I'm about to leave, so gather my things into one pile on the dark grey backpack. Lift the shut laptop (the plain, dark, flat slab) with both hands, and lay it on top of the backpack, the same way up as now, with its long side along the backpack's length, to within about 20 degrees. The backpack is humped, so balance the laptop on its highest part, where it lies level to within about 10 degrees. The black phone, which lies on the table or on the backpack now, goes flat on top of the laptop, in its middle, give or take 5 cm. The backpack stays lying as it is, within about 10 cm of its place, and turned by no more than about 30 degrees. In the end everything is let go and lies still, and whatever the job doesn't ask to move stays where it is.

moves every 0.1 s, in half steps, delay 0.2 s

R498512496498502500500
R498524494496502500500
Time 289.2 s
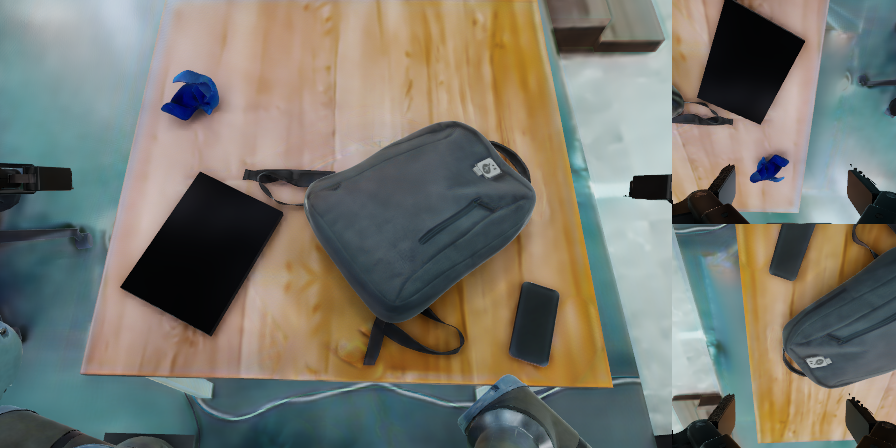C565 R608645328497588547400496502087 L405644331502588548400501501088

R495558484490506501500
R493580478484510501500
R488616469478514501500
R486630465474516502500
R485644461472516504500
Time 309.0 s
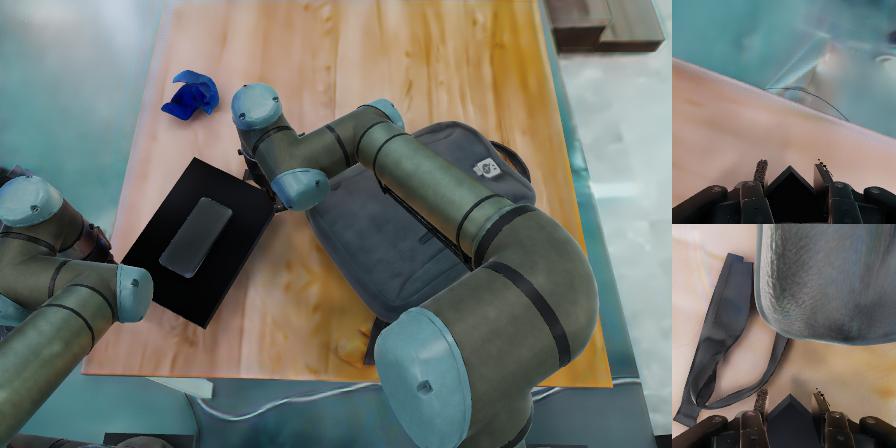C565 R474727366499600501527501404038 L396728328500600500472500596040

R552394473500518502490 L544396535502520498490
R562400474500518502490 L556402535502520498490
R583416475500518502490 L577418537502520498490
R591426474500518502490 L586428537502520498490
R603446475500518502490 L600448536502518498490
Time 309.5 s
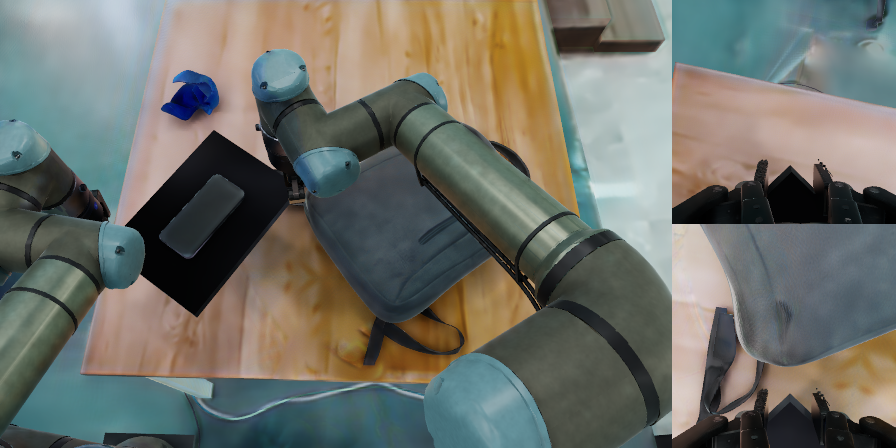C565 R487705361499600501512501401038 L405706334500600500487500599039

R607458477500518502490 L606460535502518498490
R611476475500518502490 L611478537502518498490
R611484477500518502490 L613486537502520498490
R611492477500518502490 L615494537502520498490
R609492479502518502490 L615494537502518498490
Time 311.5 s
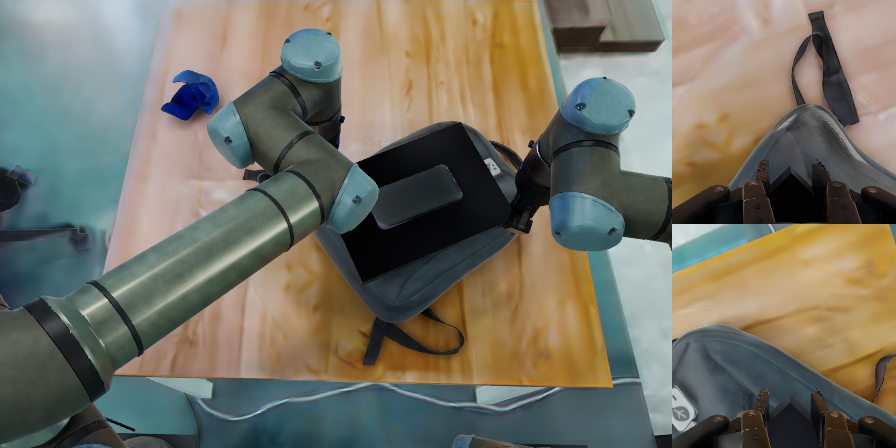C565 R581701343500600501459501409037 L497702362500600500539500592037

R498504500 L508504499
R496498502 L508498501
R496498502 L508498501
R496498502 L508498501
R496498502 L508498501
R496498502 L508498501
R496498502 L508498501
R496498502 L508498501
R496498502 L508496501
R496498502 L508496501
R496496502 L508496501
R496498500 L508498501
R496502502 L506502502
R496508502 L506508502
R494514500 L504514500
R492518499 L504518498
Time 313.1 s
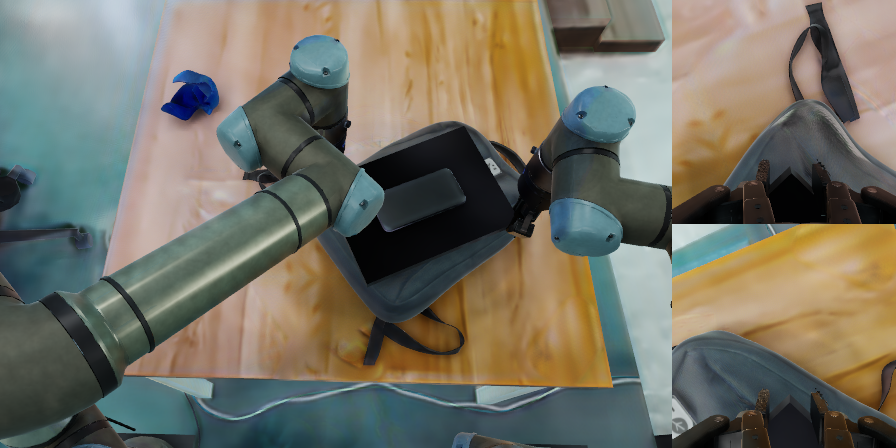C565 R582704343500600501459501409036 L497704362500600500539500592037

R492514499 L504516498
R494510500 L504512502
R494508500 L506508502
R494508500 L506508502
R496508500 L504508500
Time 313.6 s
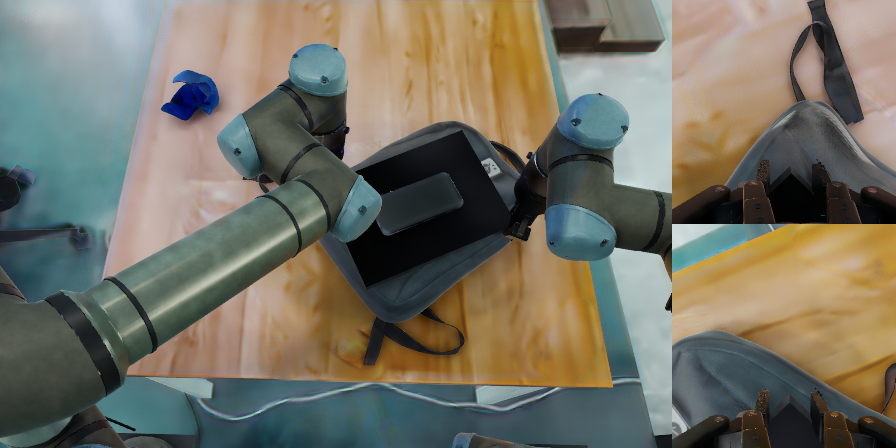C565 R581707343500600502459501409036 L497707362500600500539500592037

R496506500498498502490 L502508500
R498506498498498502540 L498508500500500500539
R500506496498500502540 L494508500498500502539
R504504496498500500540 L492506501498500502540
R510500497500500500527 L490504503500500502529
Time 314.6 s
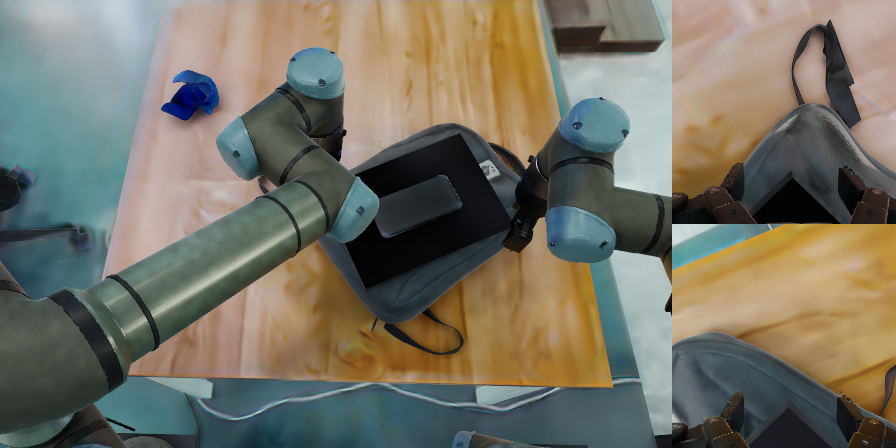C565 R582709342499600501460500408076 L495710362500600499539501592076

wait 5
R502486500 L498486502500498500505
R506472500 L494472502500498500505
R518434497500500500511 L482434505500500500511
R528408494500500500511 L472408506500500500507
R540390491500500500510 L461390511500500500506
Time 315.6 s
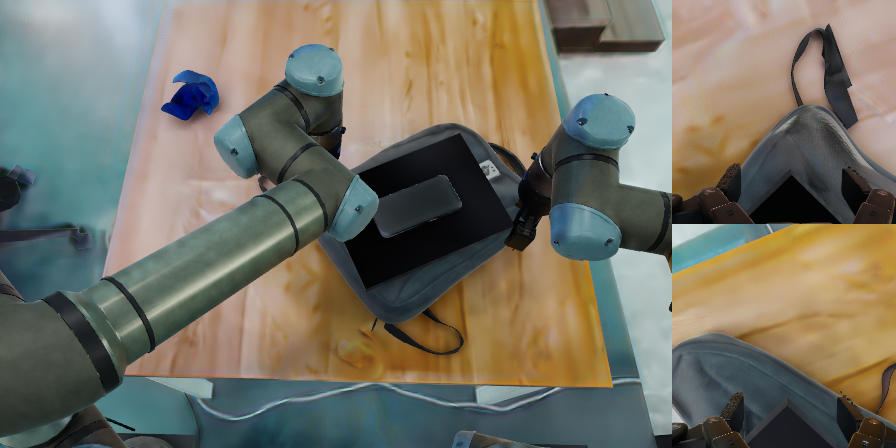C565 R583705342499600500460500409077 L495706362500600500539500592081

R546394491 L455392511
R538420494 L463420510
R526446496 L474446506
R510478497 L488478503
R506490500 L494490500
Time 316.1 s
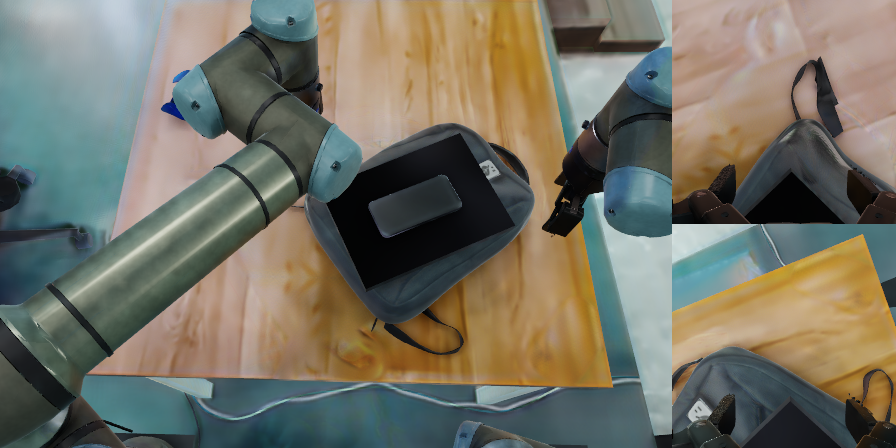C565 R591683340499600500459500409087 L486685364500600500539500592088

hold
hold
hold
hold
hold
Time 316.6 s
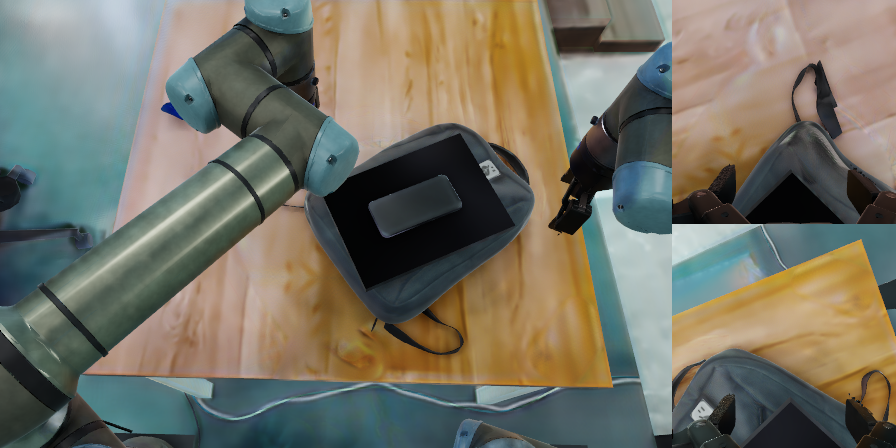C565 R592682340499600500459500409087 L486683364500600500539500592088

hold
hold
hold
hold
hold
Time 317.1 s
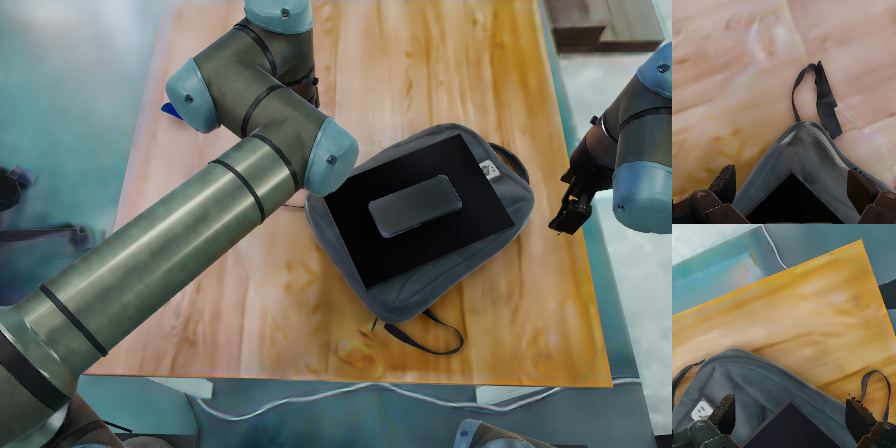C565 R592682340499600500460500409087 L486683364500600500539500592088

hold
hold
hold
hold
hold
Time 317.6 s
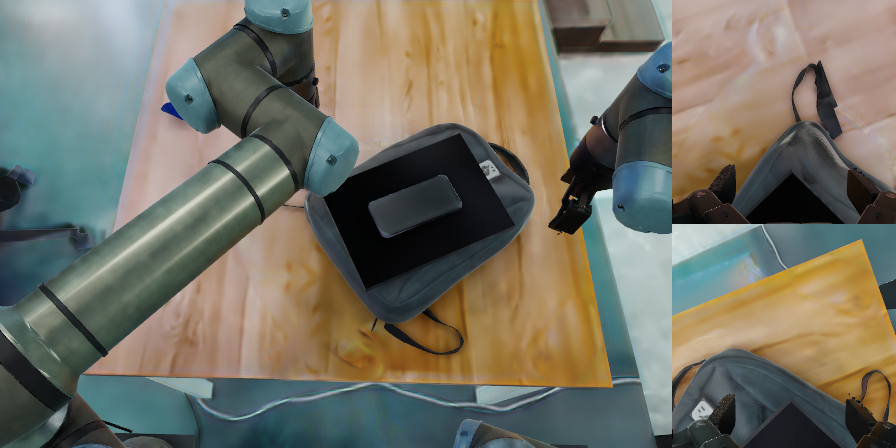C565 R592682340499600500460500409087 L486683364500600500539500592088

done
